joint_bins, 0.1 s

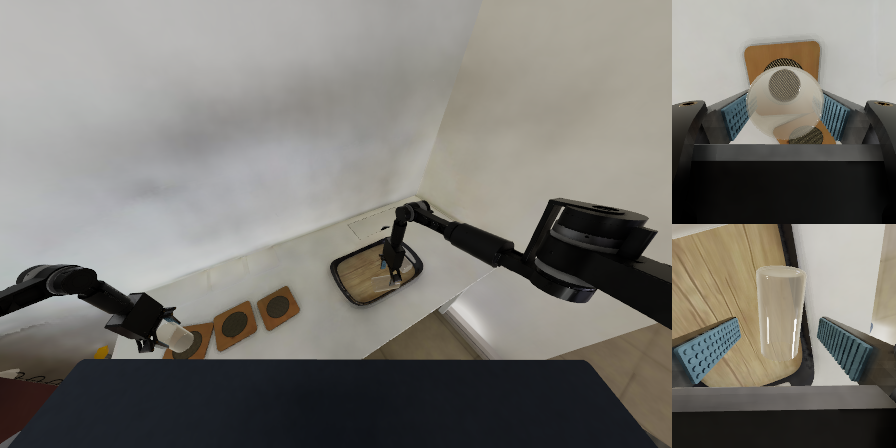R joints -18 90 -21 84 77 99, 578 -233 88, -8 -1 -100, -97 -23 8, 83. L joints 25 -14 -108 92 -65 81, 327 571 125, 0 0 -100, 100 9 0, 64. Torso joints 351. Base. Camera 109 -2 844, 74 0 -68, 0 -100 0

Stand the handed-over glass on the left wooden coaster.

124 131 135 128 124 127 255 132 130 130 128 132 128 179 128 128 128 128
